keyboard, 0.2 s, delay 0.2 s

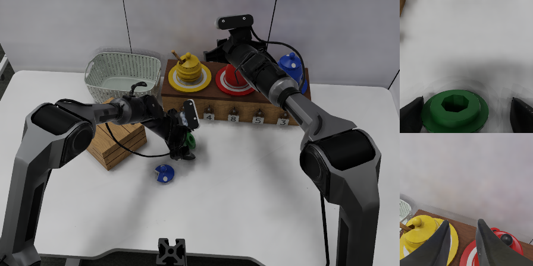R 62 625 757, -25 41 88, 96 0 27, 22. L -31 869 631, 47 87 18, 13 13 -98, 74. Camera 891, 0 79 61, 100 0 0

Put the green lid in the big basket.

R> x1 L> x2
